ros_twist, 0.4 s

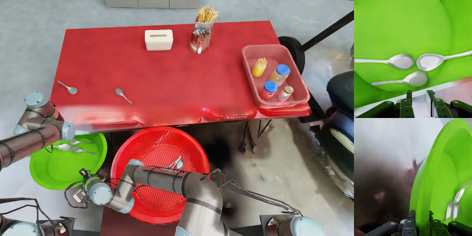R 282 413 -28, 43 50 -75, 57 49 66, 18. L 505 546 17, -1 0 -100, 18 98 0, 26. Camera -2 -2 1078, 49 -4 -87, -2 -100 3

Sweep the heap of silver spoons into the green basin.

right_twist: {linear: {x: 0.000, y: 0.000, z: 0.000}, angular: {x: 0.00, y: 0.00, z: 0.00}}
right_gripper: {position: 0.000}
left_twist: {linear: {x: -0.026, y: 0.006, z: 0.049}, angular: {x: 0.00, y: 0.00, z: 0.00}}
left_gripper: {position: 0.026}
